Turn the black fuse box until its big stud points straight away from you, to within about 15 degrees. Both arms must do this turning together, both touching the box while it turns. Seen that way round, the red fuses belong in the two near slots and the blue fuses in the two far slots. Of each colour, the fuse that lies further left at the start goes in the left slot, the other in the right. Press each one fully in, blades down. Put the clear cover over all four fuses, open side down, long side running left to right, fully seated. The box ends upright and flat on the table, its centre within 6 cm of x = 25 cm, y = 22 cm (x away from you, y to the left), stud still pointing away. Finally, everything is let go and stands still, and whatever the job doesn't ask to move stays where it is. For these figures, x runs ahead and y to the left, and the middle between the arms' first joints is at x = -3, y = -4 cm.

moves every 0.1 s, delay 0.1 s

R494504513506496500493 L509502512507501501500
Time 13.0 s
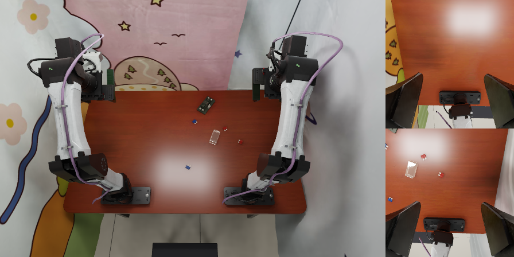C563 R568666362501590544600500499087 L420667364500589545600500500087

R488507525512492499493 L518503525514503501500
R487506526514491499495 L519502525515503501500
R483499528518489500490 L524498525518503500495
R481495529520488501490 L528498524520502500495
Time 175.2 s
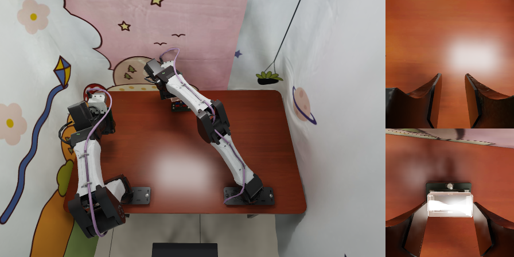C563 R483719405518583553597477504062 L414706362500566576600500499033

R503508500502503497490
R503510500501503497490
R501504502502503498490
R499499504504503499490
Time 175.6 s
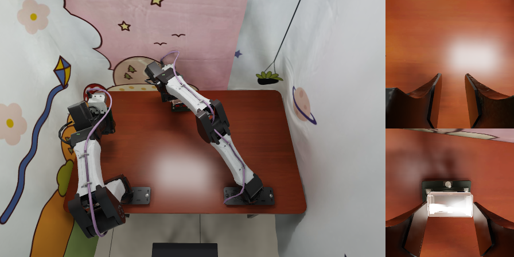C563 R484722403520584551597474505062 L414706362500566576600500499033

R499499504504503499490
R499499504504502499490
R499499504504502499490
R499499504504502499490
R499499504503502499490
R499500503
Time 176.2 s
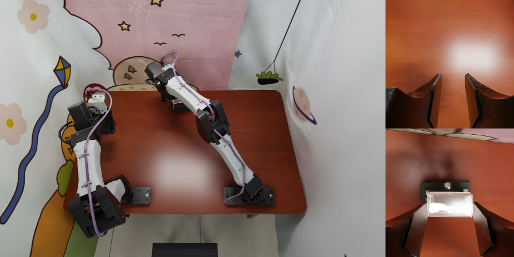C563 R484722404521582553596474503062 L414706362500566576600500499033

R499500502
R499500502
R498499502
R498498502
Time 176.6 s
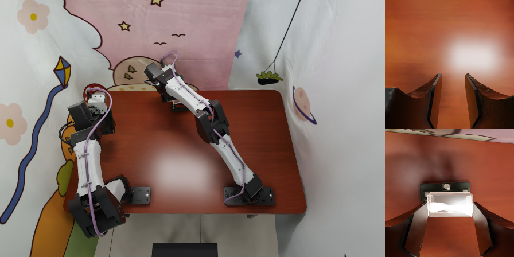C563 R484723404522582553596473502062 L414706362500566576600500499033

R498497501
R499497500
hold
hold
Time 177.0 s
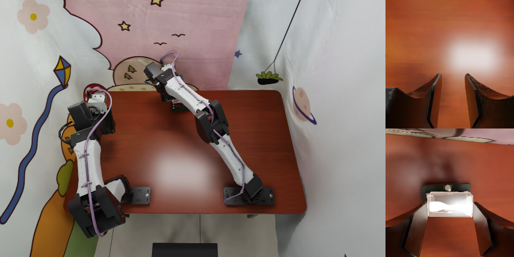C563 R484722405522582554596473502062 L414706362500566576600500499033

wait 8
R501501497498500500490
R501502494497499500490
R501502495
R501503495
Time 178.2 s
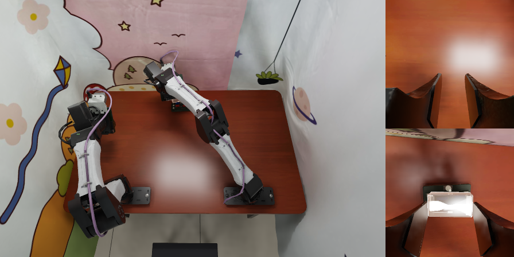C563 R483721405521582554596474502062 L414706362500566576600500499033

R501503495
R501503495
R501503495
R501503495
R501503495
R501503496
R502502496
R502501497
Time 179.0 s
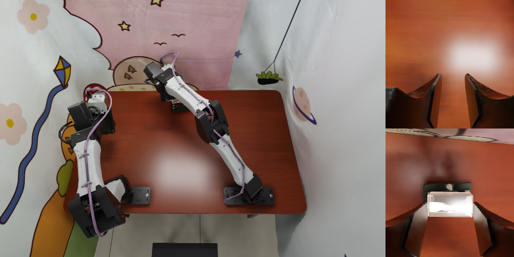C563 R483722404521583552597474503062 L414706362500566576600500499033

R501500498
R500496501
R500496501
R500496501
R500496501
R500496501
R500496501
R500496501
R500496501
R500496501
R500496501
R500496501
R500496501
R500496501
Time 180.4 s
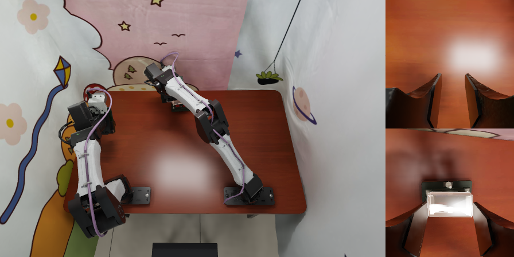C563 R484723403522583551596473503062 L414706362500566576600500499033

R500496501
R500498501
hold
R500503500500500499490
R500506500
R501507500
R501510499498500498490
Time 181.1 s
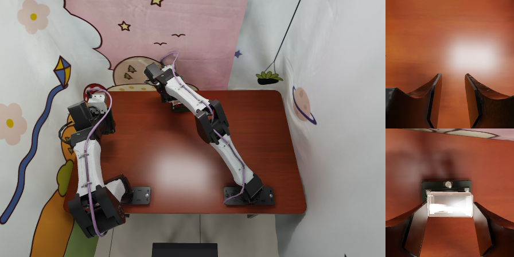C563 R484724403522583551596473503062 L414706362500566576600500499033

R500510500
R499509501
R499512502499500499490
R500515501498500498490
R500515501
R500515501
R500515501
R500515501
R500515501
R500514501
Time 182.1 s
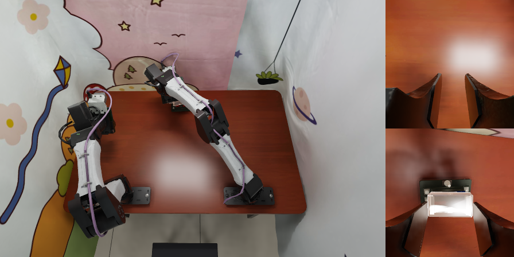C563 R485725402523584550596472504062 L414706362500566576600500499033

R499511501
R499504501
hold
R500498501
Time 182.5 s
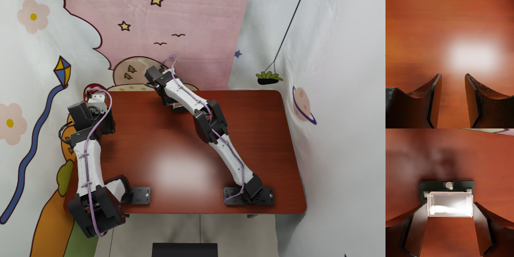C563 R485728402524584548595471504062 L414706362500566576600500499033

R500497501
R500497501
R500498501
R500498500
hold
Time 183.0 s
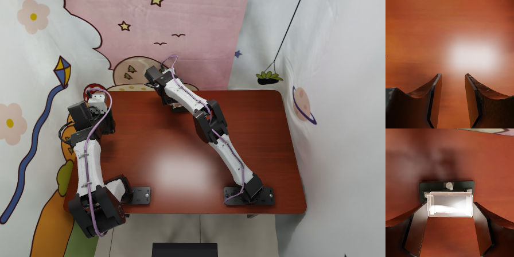C563 R484728402524584549596471504062 L414706362500566576600500499033

R503498501
R505498501
R506498501
R505499499
R504499497
R502497496
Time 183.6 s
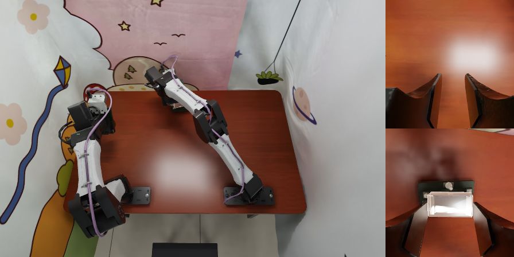C563 R485729402524584548595470505062 L414706362500566576600500499033

R504497496501501506490
R506499496501501510490
R506499497500501510490
R505500499499501514490
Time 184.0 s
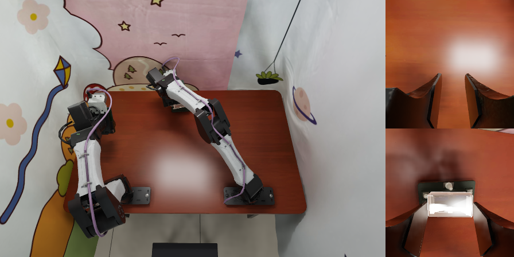C563 R486729401520584549596474504062 L414706362500566576600500499033

R504502500499501516490
R504503499499501514490
R503503500499501510490
R500501500500500507490
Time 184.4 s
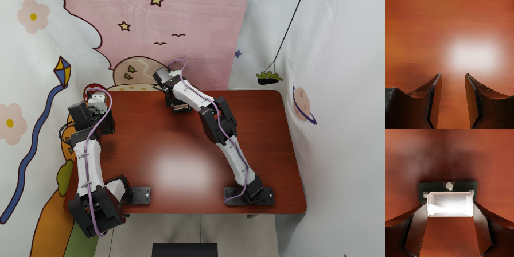C563 R487730401512587548599483504062 L414706362500566576600500499033

R500500500500500505490
R500500500500501505490
R500500500500501505490
R500500500500501504490
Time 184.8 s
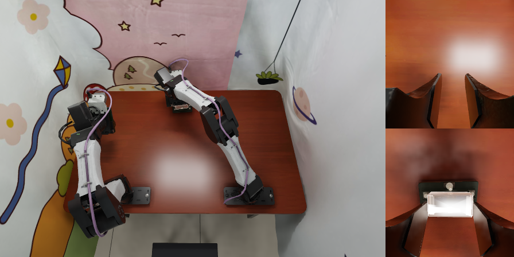C563 R487730401510587548599486504062 L414706362500566576600500499033

hold
hold
R501500499503500503490
R503501497505499504490
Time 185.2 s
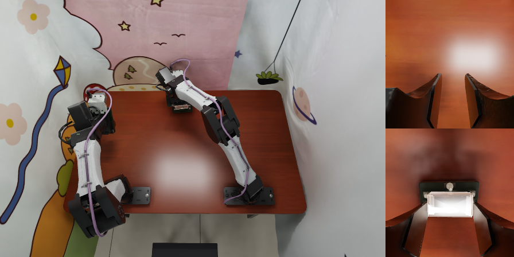C563 R487731401508587549599488504062 L414706362500566576600500499033

R502501495508499506490
R501502495510498506490
R500502496511498504490
R498502498511498503490
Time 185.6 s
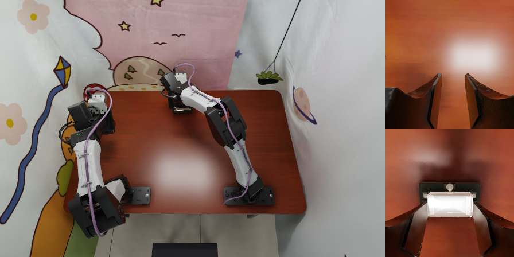C563 R489732399501583556600496504062 L414706362500566576600500499033

R497502501508499501490
R498503502505499498490
R499504502503499497490
R499504501502499496490
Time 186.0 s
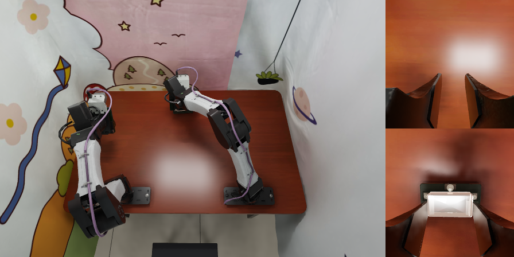C563 R489732399498580561600500503062 L414706362500566576600500499033

R499504500502499496490
R499504500501499496490
R499503500501499496490
R499504500501499496490
R500504500501499496490
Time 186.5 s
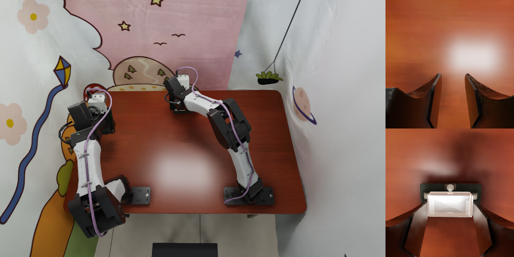C563 R489732399498579561600499504062 L414706362500566576600500499033

R499503500501500497490
R499504500
R500504500
R500503501
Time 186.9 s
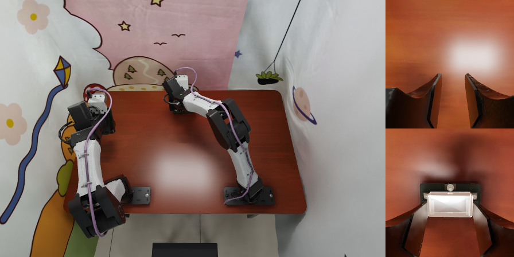C563 R488732399500578562600497504062 L414706362500566576600500499033

R500503500
R501503500
R500503500
R500503500
R500503500
R499498502501500501521 L503496499494506501500
R497494504502500502521 L507491498488512501500
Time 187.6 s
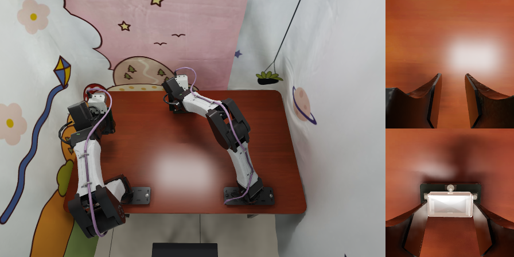C563 R488733399500578562600497504066 L414707362501566575600500499033

R496488505503500503516 L519491505487518502508
R495477506505500504500 L532494511488522502508
R495469507507500506500 L543504511489524501513
R494463507508500507500 L544507511489523501508
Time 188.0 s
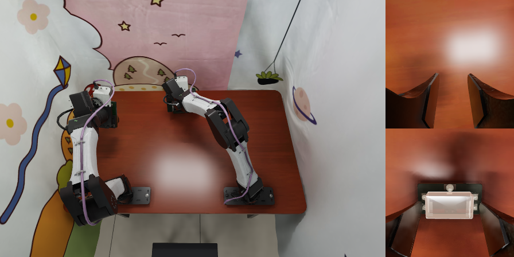C563 R488734399501579562600496504082 L421704367513574566598501480044

R494462507508500507500 L530505507492517501505
R495455507509500507500 L529503509493516502508
R494448507510500508500 L532503511493518503508
R494448507510500508500 L528502509494515502505
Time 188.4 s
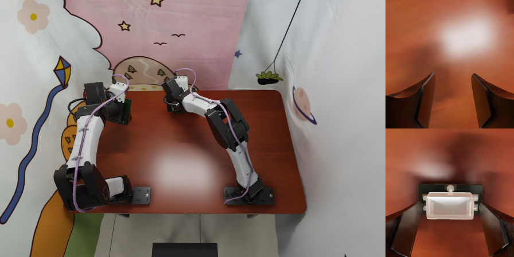C563 R488733399500578562600497504082 L432706371524578557592500462055

R498443505513502506500 L529505509493516503507
R501441503516505503500 L530506509493517504506
R501446502515505502500 L525505508494515504500
R513453494511503503500 L524506506494514504505
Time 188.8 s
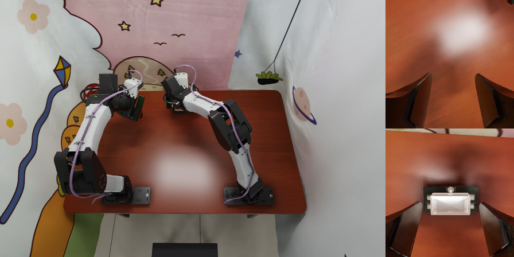C563 R488725400501573568600496502082 L443707376531582549584500446062

R527460487507501503500 L521506505494514504505
R538463482504501504500 L524506508493515505500
R539460483505500505500 L527508508493516505500
R540461485505499506500 L526509507493516505500
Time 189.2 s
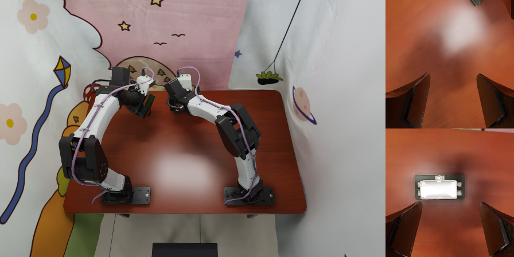C563 R497721394504572569600494501082 L451709380535584541576500435066

R538465483503498506500 L525510506493516506500
R536468481503496507500 L525511506492517506506
R535470480502496507500 L526512505492517506506
R535472478502495507500 L524512504492516507500
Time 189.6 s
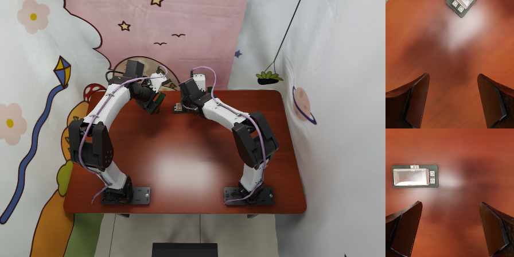C563 R511716388503573568600495501082 L460711385538587532565500424072

R533473478502495507500 L524513503492517507500
R535476475501494506500 L524513503492517508500
R534478474500494506500 L522514502492517508500
R535481472499494505500 L521516501492517509500
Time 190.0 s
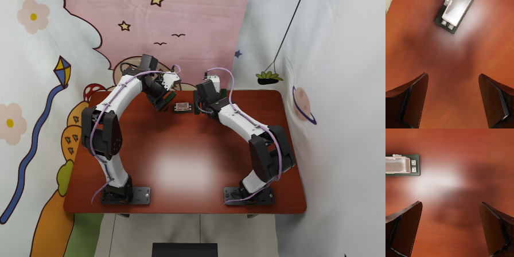C563 R523712383500573569600498502082 L470713390539589523552500414072

R535484469498493505500 L520517500491517509500
R532487468498493505500 L519516500491516509500
R532488467498492505500 L519517502492517510500
R532488467498492506500 L518517502493517511500
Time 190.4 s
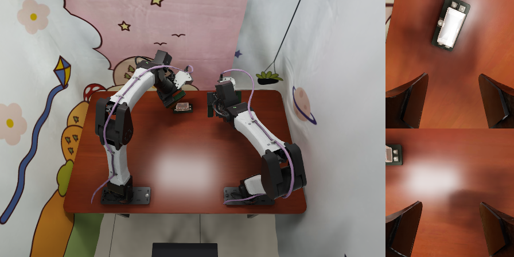C563 R535709377497574568600500504082 L479716394537592515538500407072

R530489467499491506500 L516517502493517511500
R529490467499491506500 L512521502494516512500
R527491466500490505500 L508524502495516513500
R525492468500491505500 L505525502496515514500
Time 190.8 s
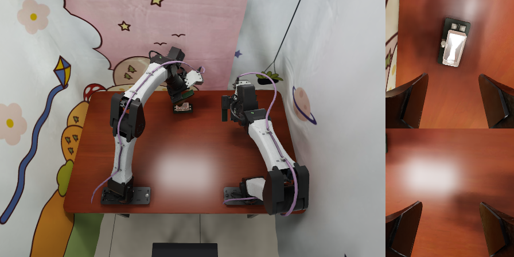C563 R549707370494574567600503505082 L486719400533594510523503403072

R525491472501494504500 L502525497495513513500
R523491477502496502500 L499524493494511511500
R513492482502496502500 L494520489493507510500
R511492484503497502500 L494519490494506509500
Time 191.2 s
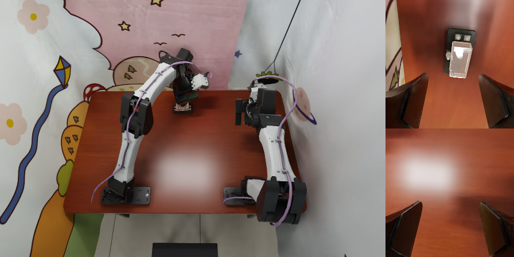C563 R560706366495575567600503503082 L489724402527596507513504401072

R510492485503498502500 L495518490494506508500
R512491486504500501500 L497518490494506507500
R509491487504499501500 L497518490494506507500
R504495488505499501500 L495515490494504507500
